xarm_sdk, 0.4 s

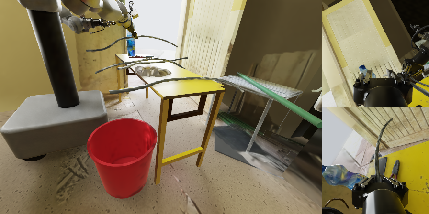R 535 159 168, 55 69 -47, 24 -67 -70, 13. L 401 235 270, 98 -14 16, -6 -91 -41, 43. Camera 176 -1029 199, 42 78 -47, 90 -43 7
right.set_servo_cartesian([534.9, 158.7, 167.6, -123.6, -32.5, -19.1])
right.set_gripper_position(126)
left.set_servo_cartesian([400.6, 235.2, 270.1, -69.2, -63.8, -116.8])
left.set_gripper_position(418)

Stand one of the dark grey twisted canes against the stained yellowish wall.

right.set_servo_cartesian([526.9, 173.7, 220.6, -119.0, -32.7, -16.2])
right.set_gripper_position(0)
left.set_servo_cartesian([394.2, 236.2, 280.5, -60.9, -56.9, -122.0])
left.set_gripper_position(408)
